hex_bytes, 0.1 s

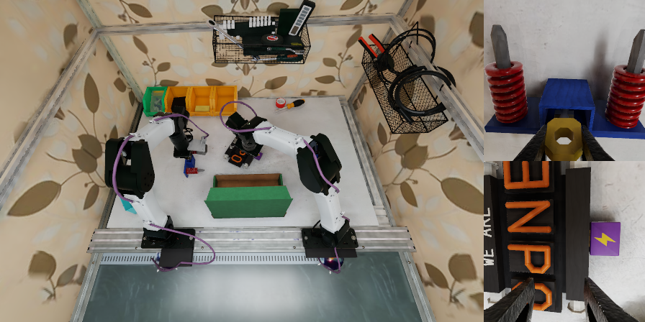R 6 754 479, 0 94 33, 87 16 -47, 34. L -265 762 455, 0 100 3, 4 3 -100, 23. Camera 840, -3 87 49, 100 4 0

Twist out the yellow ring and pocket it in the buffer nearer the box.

8008008007F68047FDA2C8037FF7FA800800800D07
